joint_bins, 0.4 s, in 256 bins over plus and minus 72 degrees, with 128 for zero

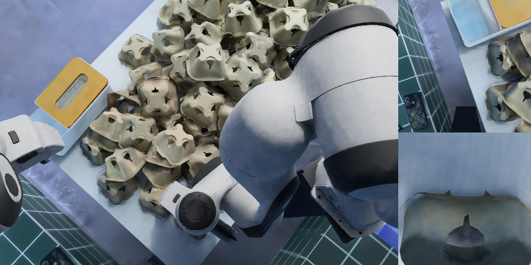R joints 48 22 17 -152 -41 171 33, 101 63 34, -2 -1 -100, 90 44 -2, 78. L joints 1 -38 -1 -158 0 120 44, 330 313 320, -1 1 -100, 1 -100 -1, 78. Camera 85 73 1010, 20 -12 -97, -49 -87 0

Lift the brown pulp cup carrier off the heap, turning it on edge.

127 128 129 128 128 128 128 255 128 128 128 128 128 128 128 255
